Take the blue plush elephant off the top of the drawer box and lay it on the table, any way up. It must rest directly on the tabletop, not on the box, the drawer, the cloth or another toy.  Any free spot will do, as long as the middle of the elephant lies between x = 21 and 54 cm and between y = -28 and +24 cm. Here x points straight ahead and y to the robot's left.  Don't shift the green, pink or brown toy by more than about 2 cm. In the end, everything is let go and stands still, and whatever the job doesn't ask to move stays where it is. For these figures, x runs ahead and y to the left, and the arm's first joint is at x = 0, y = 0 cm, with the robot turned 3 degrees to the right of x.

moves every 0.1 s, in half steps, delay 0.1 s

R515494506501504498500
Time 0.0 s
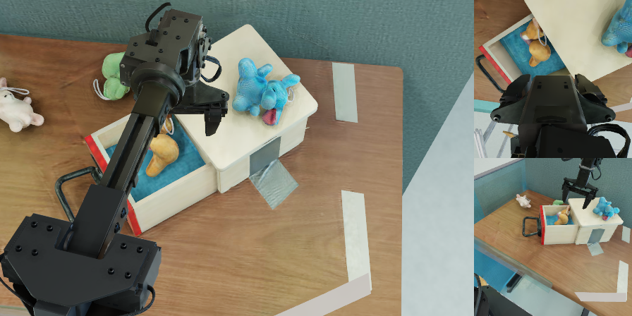C565 R483688345494599491400493497057

R527476514505508498500
R565468526507516494500
R594460534508522492500
R601470534509526493500
R596482530508526492500
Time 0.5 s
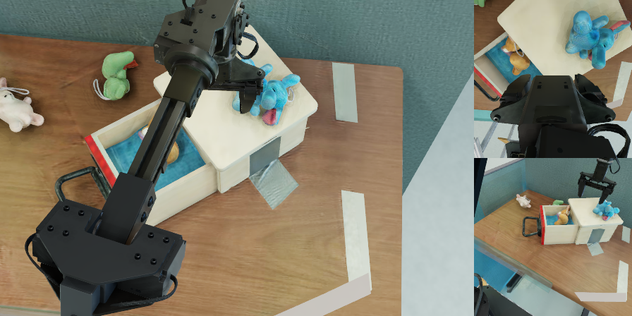C565 R498682352497600498400498507057

R570490519504522495500
R547496512503516497500
R522496505503508499500
R506492501
R500488500
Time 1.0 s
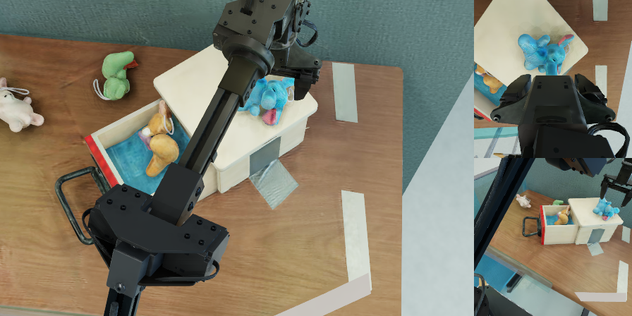C565 R509682355500600500401500517057

R499486502
R499486502
R498486499
R498488499
R500492500
R498496499
hold
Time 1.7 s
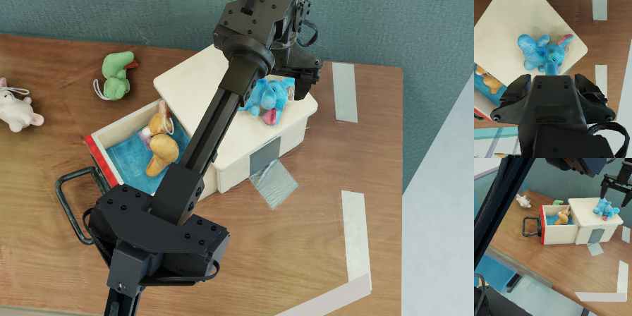C565 R509682355500600500402500518057

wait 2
R496516500
R493532501
R493542501500500500496
R493544501
R495532502501500498489
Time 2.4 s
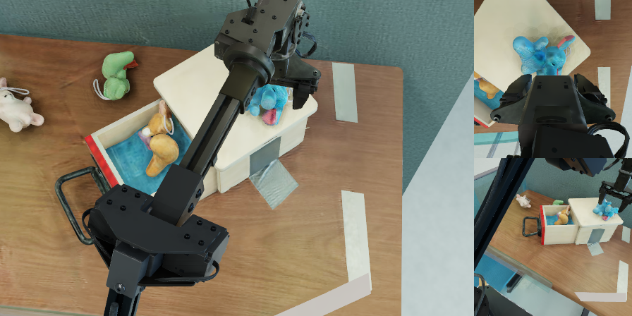C565 R509689354500600499402500519053

R497520503500500500491
R497510503501500498460
R497506503501500498460
R497502503500498500470
R497502503500498500487
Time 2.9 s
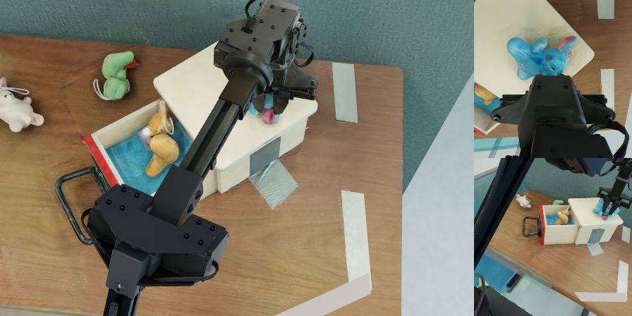C565 R508692354500600500402500520015

R497502503501498498487
R497500503501498498487
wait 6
R502486496
R501468494
R506454466
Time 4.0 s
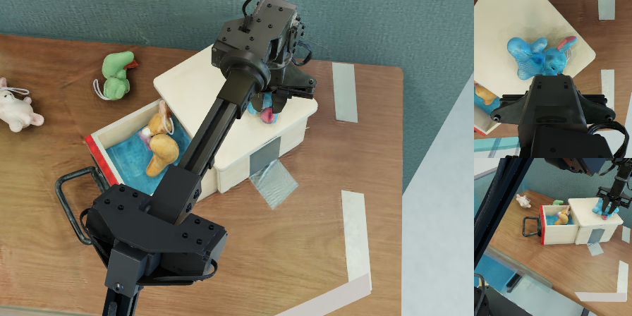C565 R508691354500600499402500520015

R512444438
R517466409
R527498392
R527532392
R525550402
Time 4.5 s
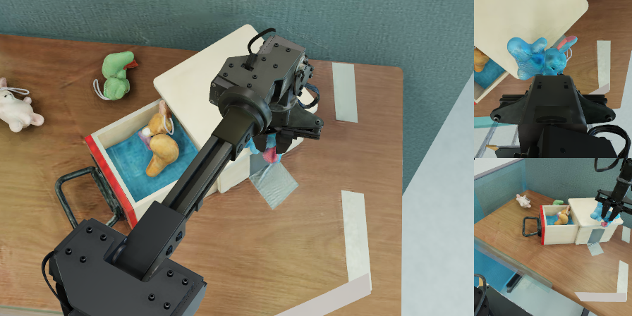C565 R510689335500600499402500519014

R519570421
R516580437
R512580457
R509576469
R507564479
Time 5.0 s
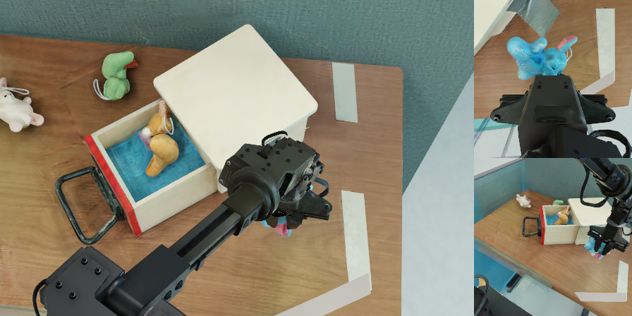C565 R513706322502600503402502520014

R503560484
R501544487
R499532491
R501518494
R502508494
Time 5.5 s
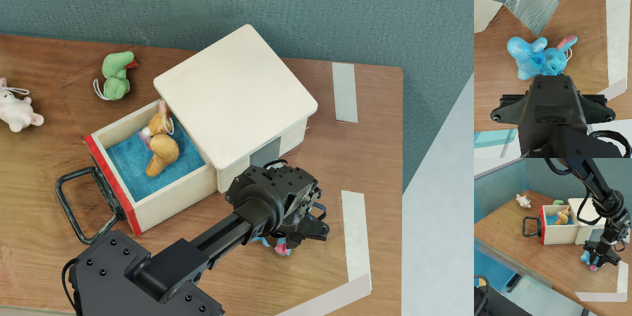C565 R513715321502600501402501520014

R502504494
R502502496
R502502496
R502502496
R500502496
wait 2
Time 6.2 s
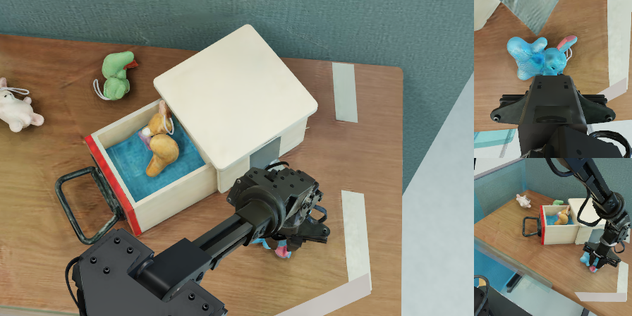C565 R513716320501600501402501520014

hold
hold
R500498500500500500540
R500498500500500500540
R500484500500500500533
R500470500500500500512
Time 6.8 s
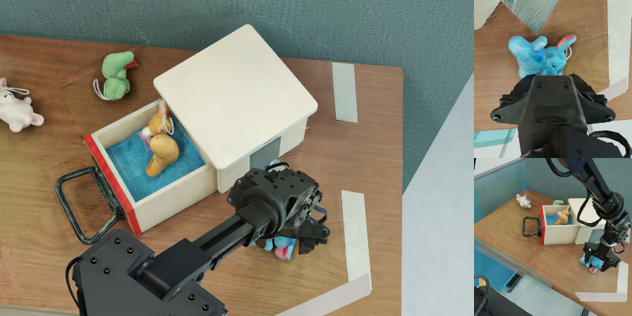C565 R513716320501600500402501520054

R500440500
R501414503
R502422505
R504436506
R501466503
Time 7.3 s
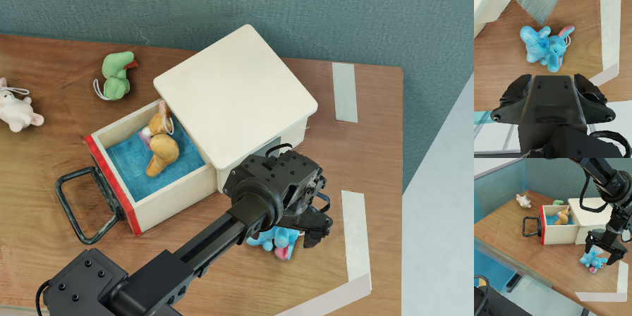C565 R512703319499600498402499520055

R503484503
R502494501
R502496501
R501494503
R499496502
hold
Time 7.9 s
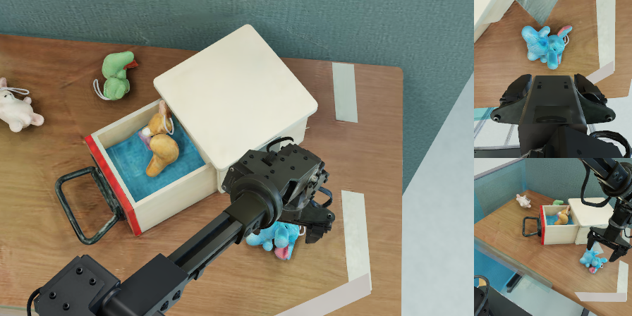C565 R512701319500600499402500520055

hold
hold
hold
hold
hold
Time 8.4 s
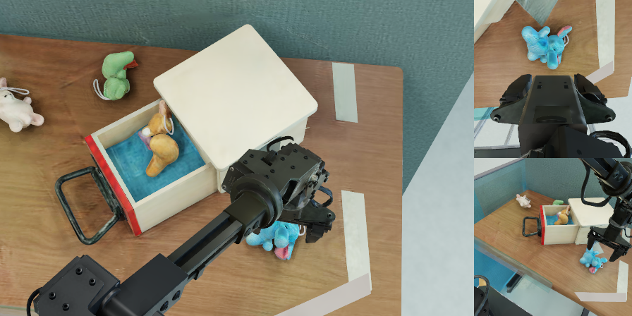C565 R512701319500600499402500520055

hold
hold
hold
hold
hold
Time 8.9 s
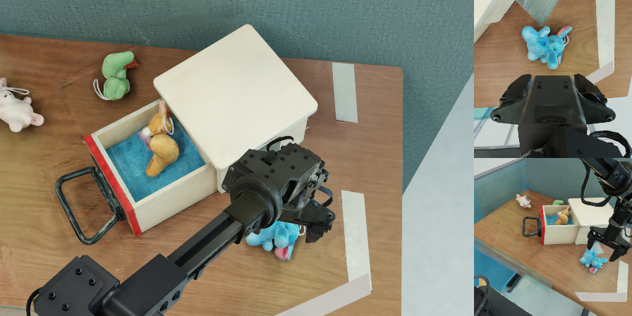C565 R512701319500600499402500520055

hold
hold
hold
hold
hold
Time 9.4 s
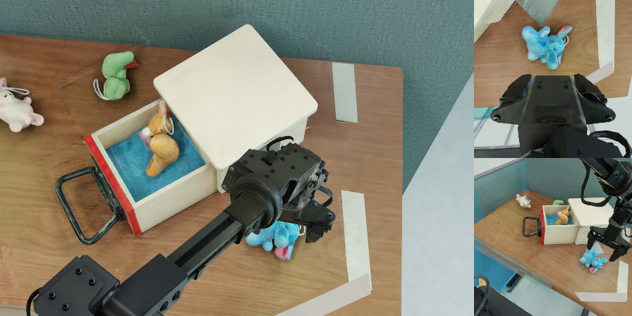C565 R512701319500600499402500520055

done
